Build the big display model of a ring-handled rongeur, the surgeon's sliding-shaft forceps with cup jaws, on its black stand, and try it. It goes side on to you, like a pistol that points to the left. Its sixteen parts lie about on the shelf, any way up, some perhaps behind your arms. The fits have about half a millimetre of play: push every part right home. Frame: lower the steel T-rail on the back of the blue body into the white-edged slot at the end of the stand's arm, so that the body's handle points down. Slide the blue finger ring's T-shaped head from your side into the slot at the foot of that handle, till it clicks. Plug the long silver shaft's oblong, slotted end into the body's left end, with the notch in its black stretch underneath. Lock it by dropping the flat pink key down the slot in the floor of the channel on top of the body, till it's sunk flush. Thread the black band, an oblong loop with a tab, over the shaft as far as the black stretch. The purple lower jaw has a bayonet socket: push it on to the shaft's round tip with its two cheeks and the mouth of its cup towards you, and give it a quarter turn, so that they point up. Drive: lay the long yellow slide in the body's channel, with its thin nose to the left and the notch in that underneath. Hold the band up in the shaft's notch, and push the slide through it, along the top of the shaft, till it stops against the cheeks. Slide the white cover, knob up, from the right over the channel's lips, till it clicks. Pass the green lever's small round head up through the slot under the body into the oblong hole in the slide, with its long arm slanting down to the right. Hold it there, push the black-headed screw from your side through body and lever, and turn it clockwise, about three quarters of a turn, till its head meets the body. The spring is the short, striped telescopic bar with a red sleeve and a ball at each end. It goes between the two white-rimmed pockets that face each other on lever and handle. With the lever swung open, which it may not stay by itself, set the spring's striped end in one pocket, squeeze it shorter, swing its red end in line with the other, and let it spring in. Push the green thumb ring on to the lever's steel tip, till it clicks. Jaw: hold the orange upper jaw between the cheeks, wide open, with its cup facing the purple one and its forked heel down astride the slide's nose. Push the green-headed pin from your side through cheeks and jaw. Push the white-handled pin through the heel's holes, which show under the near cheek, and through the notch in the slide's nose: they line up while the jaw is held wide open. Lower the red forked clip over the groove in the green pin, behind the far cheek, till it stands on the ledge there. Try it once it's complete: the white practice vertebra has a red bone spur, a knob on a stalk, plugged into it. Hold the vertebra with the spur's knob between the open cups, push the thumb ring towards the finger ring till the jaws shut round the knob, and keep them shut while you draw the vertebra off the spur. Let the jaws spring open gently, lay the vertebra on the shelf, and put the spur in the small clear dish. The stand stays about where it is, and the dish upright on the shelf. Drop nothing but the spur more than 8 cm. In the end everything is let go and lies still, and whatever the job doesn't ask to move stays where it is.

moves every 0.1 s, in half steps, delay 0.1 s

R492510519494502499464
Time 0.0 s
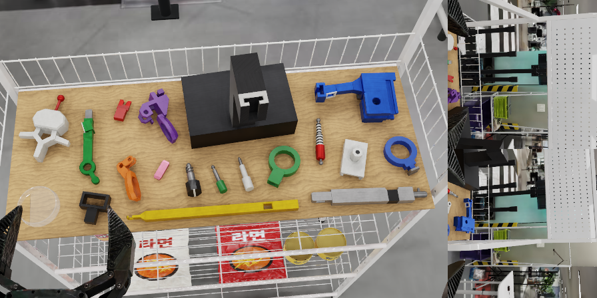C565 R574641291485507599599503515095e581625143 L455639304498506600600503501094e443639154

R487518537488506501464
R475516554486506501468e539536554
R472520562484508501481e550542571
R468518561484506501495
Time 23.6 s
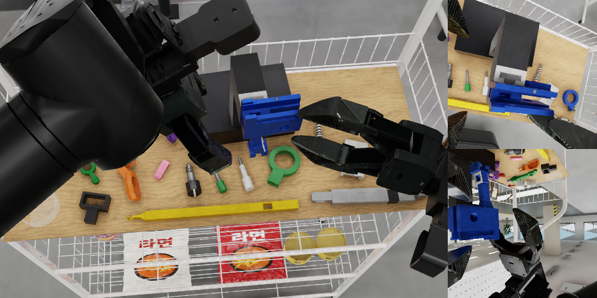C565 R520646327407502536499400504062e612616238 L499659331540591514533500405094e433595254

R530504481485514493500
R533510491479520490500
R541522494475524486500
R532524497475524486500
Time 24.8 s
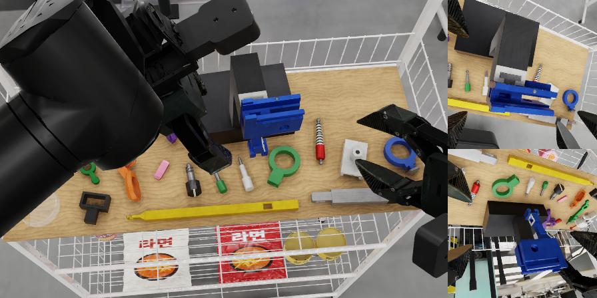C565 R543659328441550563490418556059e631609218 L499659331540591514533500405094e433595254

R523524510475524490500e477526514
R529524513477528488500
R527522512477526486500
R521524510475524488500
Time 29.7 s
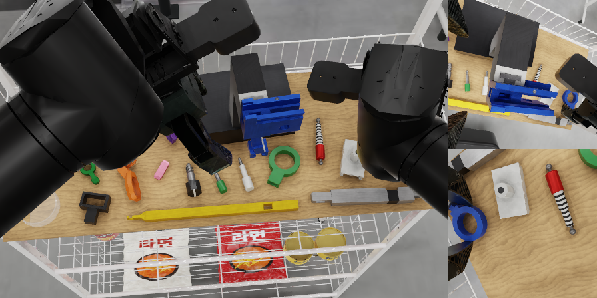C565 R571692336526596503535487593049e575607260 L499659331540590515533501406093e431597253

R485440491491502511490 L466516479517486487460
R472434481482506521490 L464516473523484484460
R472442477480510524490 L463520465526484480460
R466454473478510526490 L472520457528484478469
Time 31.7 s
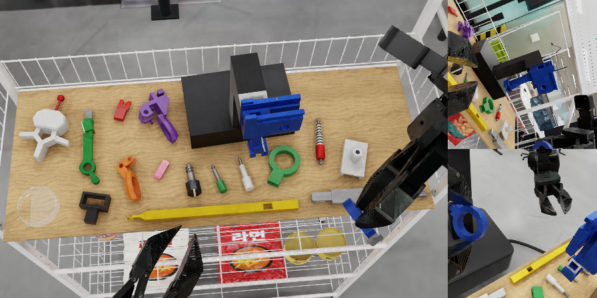C565 R540661298440561449522574563049e600598258 L487669299542502591585534460020e416635175

R436476470489520533490 L534494475519486488500
R432474474489522531490e525532470 L522500482513488491500
R432472476489522531490e517536469 L511502493506494497500
R437476480489522529490 L506504497
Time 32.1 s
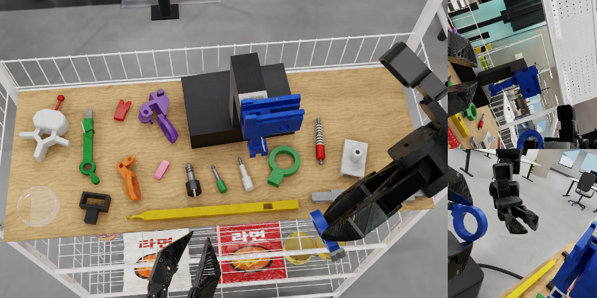C565 R527656293422542454513583554050e603605253 L492666296533488594591533473020e425640174

R437482486487524531490 L498504500
R436488492487524531490
R440494503485526529490
R445498511486526527490
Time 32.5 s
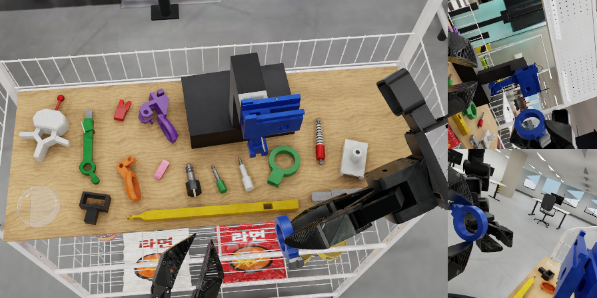C565 R515654291408521467504589545050e603615245 L492667296532488594591532473020e426640174

R450506522486528527490
R453514528484530525490
R457520534482528522490
R463518535484526521490
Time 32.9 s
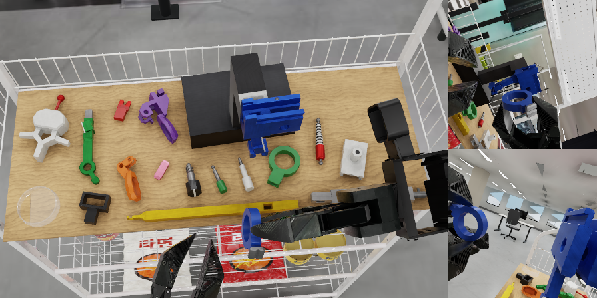C565 R505656295401502484496594535050e597625239 L492667296532488594591533473020e426640174

R474512526491518515490
R480510520493514513490
R480504522493514511490
R480506518491512511490
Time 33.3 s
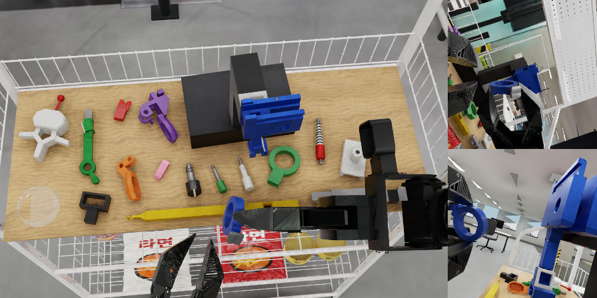C565 R500659300400491498491595529050e591630236 L492667296533488594591533473020e426640174

R484504517493510509490
R487500513495508508490
R489500511497508506490
R487500513497508506490
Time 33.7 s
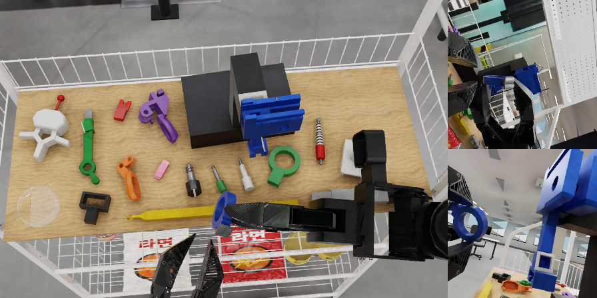C565 R497661302401486505487596525050e587632235 L492667296533488594591533473020e426640174

R487502513495506506490
R487500511495506506490
R493496509500504504490
R495494506
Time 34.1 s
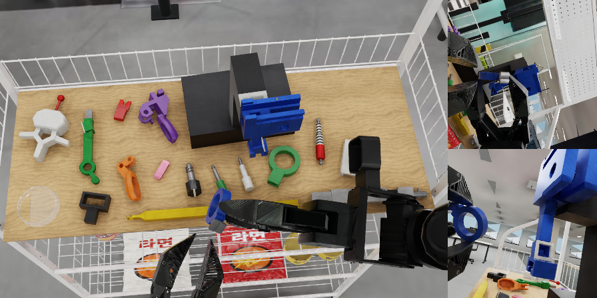C565 R495662304402483509486596523050e585633234 L492667296533488594591533473020e426640174

R496494504
R496494502
R496494502
R496494502
R496494502
R498496502
R500496502
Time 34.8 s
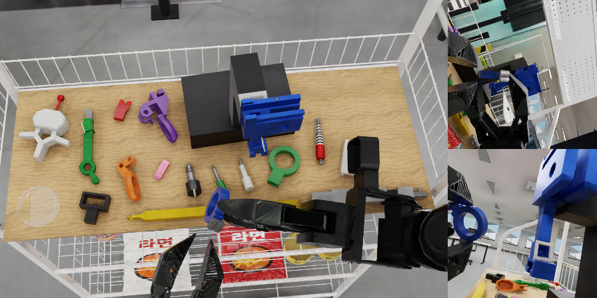C565 R495662304402483510485596523050e585633234 L492667296533488594591533473020e426640174

hold
hold
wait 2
L503498508500498504500
L504494518497496508500
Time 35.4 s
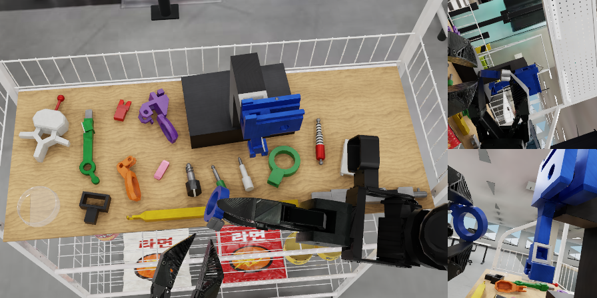C565 R495662304402482510485596524050e585633234 L492667296532488594590533473020e426640174

L508488525497496506500
L508488521500498504500
L506492519500498504500
L507494517500500504500
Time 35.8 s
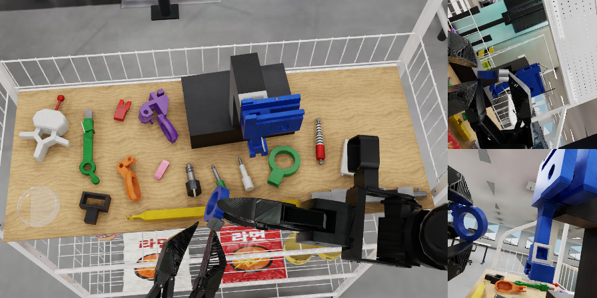C565 R495662304402482510485596524050e585633234 L493666300531491595589537475020e427641175

L509492515
L507494515
L507498515
L505500510
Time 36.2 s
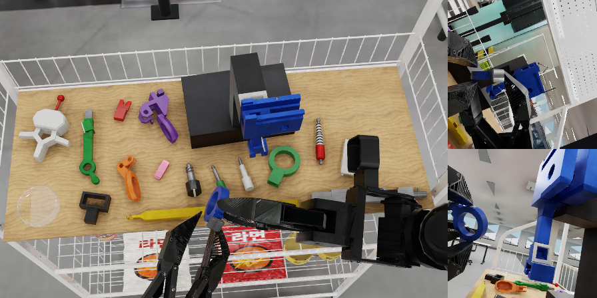C565 R495662304402482510485596524050e585633234 L494665303531491595589538475020e428641177

L502502504498498500480
L502502500498500500480
L502498498500500500486
L500498500500500500489
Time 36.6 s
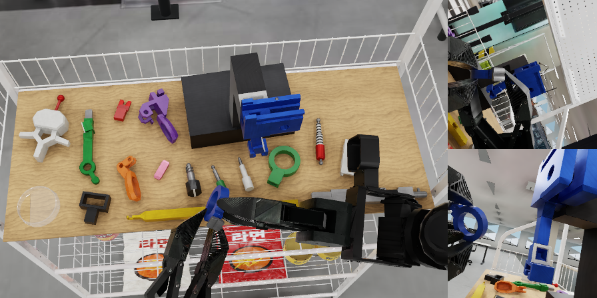C565 R495661304402482510485596524050e585633234 L494665304531492595589539474012e428642177

L500498500500500500489
L500500500500500500489
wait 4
R500502500500500500514
R500502500500500500510
R500502500500500500508
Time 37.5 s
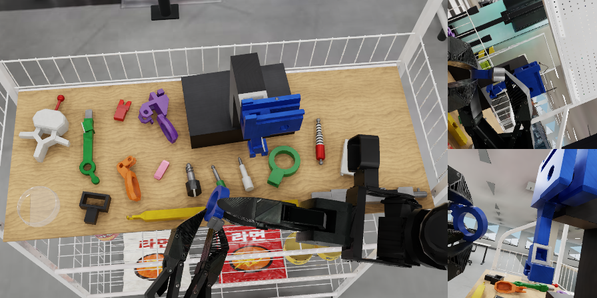C565 R495661304402482510485596524050e585633234 L494665304531492595589539474012e428642177

hold
hold
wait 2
R516502497 L498504504494504501490
R532506497 L495508508488508505490
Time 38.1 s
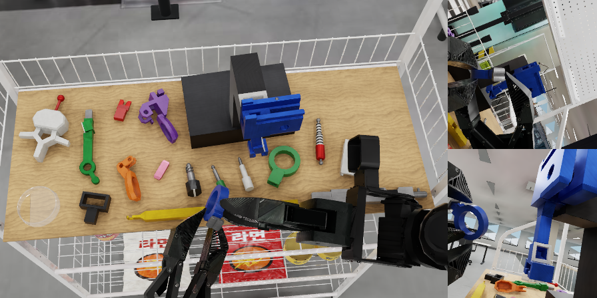C565 R495662304402482510485596524058e585633233 L494666304531493595588539474012e427641177

R539516489493502493500 L489506513483514509490
R534526483485504489500 L486506517479518510490
R512526477479506484500 L482504522475520510490
R492524477476508480500 L484502525473520512490
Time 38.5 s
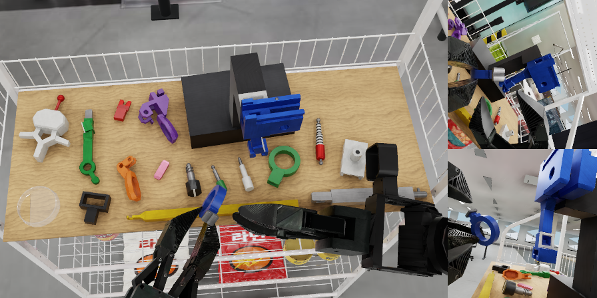C565 R501665302401489513491598517058e589634230 L492670306542510590582538458012e421638179

R482516476478506482500 L486504525475522512490
R482514478481506484500 L490502523475522512490
R485510485485506489500 L494506524475522514490
R489508487489504491500e504508478 L502500522477524512490
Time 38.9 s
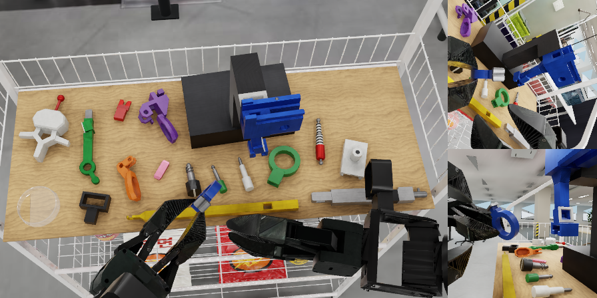C565 R498670298402505517506600502058e589638222 L490673310553532578571534438012e413634187

R495502493494502495500e513500491 L508502521477524512490
R499504494 L514508519475524514490
R500502496 L524510518475526514490
L530506519477526512490
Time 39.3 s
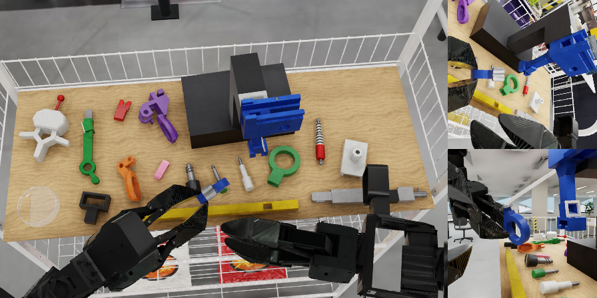C565 R497671297402509519509600498058e590639220 L492676313562550560555526421012e411631200

L537508515477526512490
L539508515477526514490
L539508515477526514490
L537508517479524512490
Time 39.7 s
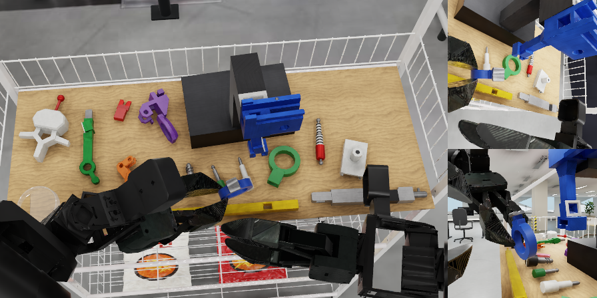C565 R497671297402509519509600498058e590639220 L500678315567565537536515408012e415627217

Re514494503 L521506514487514509490
Re516494503 L515506511489512509490
L517510508485514509490
R498498502 L521504512487514507490
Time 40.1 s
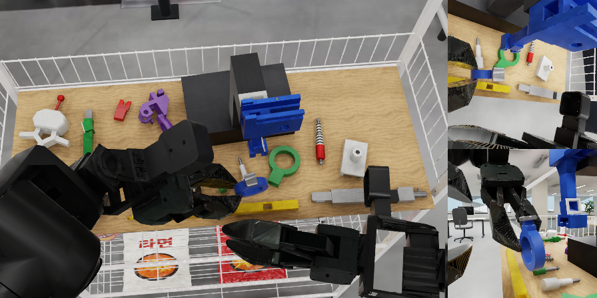C565 R497671297402509518509600498058e592638220 L505679317566572521524506403012e421623229

R498498502 L509504511493508505490
L503502510496504504490
L503502512
L503500516498504502490
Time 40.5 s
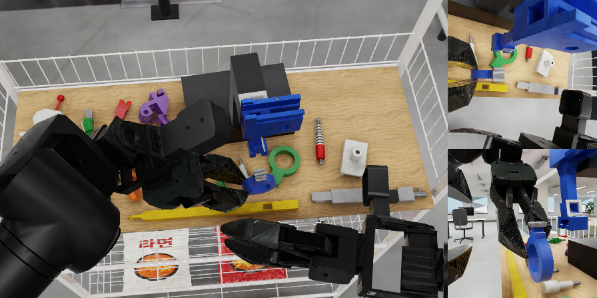C565 R497671297402509518509600498058e591638221 L507680319564575514519502402012e426620236

L503500514
L503500514498504502490
L501500508
L500500504
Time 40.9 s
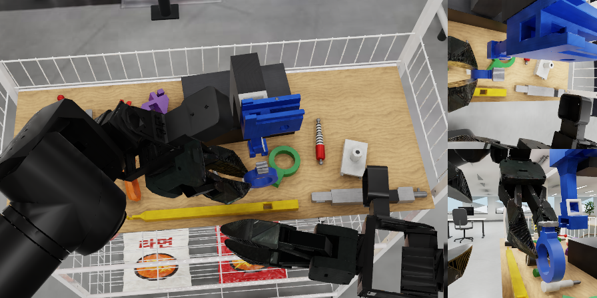C565 R497671297402509518509600498058e592638221 L508680321564576511516500401012e429619239

hold
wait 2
L500498504
L497496510500500502490
L497496510
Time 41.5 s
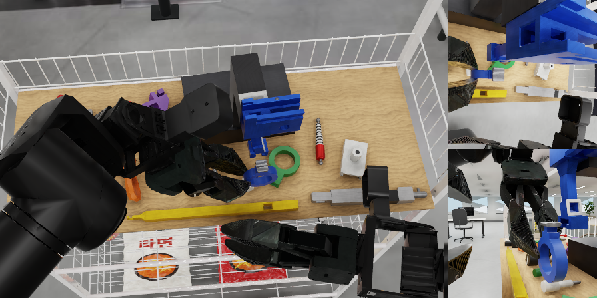C565 R497671297402509518509600498058e592638221 L507680322564576511516500401012e429618240

L500498504
hold
hold
L497500506
L497500510500498500490
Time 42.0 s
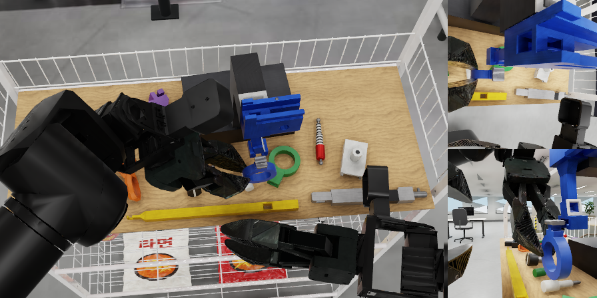C565 R497671297402509518509600498058e592638221 L507680323563577511516500401012e430617240

L497498514
L497498514
L495498512
L495498510
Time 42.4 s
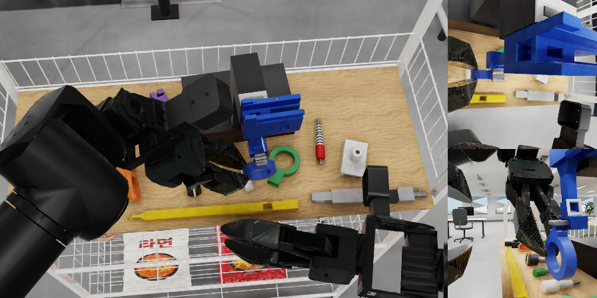C565 R497671297402509518509600498058e592638221 L507680324564577510516500401012e431617241

L497500506
L498500504
L498500504
hold
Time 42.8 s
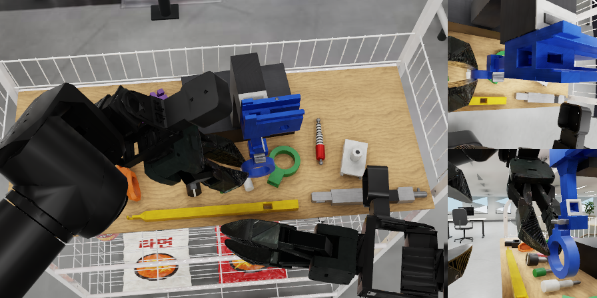C565 R497671297402509518509600498058e592638221 L507680325563577511517500401012e431617242

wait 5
L497500506
L497498512
L497498512
L497498512
L497498510
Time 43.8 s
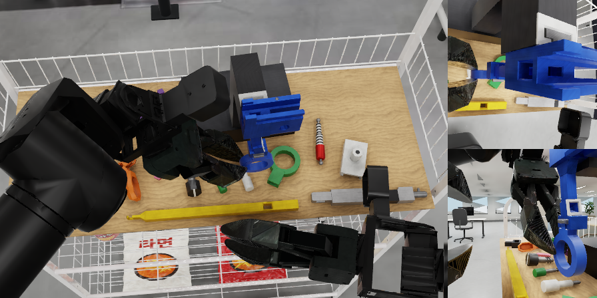C565 R497671297402509518509600498058e592638221 L506680327563577511517501402012e432616243

L497498506
hold
hold
hold
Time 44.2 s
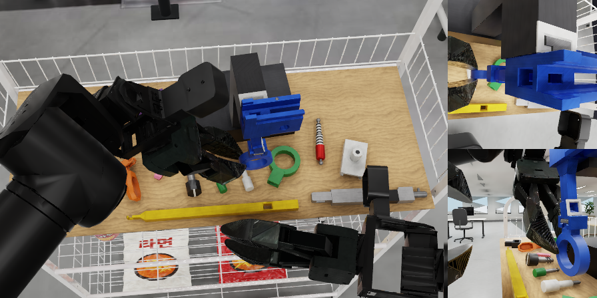C565 R497671297402509518509600498058e592638221 L506680328563577511517500401012e433616243

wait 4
L500500500500500500514
L500500500500500500510
L500500500500500500508
L502502496
L502502496
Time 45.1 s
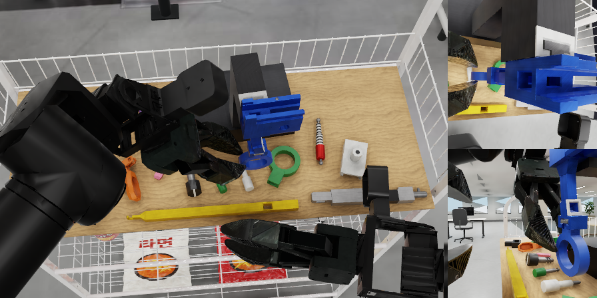C565 R497671297402509518509600498058e592638221 L506679329563577512517501401020e433615243

hold
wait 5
R506500503504494496472 L490488497
R514500505507490491472 L480476496
R523498510512482483478 L474468496
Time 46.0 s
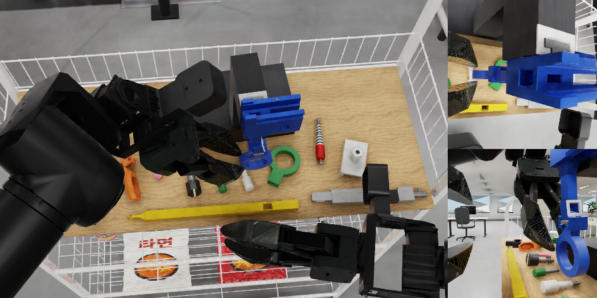C565 R498671297402510516510599500046e592637223 L505678328563577511517500401020e432615243

R527502508516478479492 L476464498
R531498515520474478500 L488476501
R531500511520472476500 L498488502
R533498515520472476500 L502496500
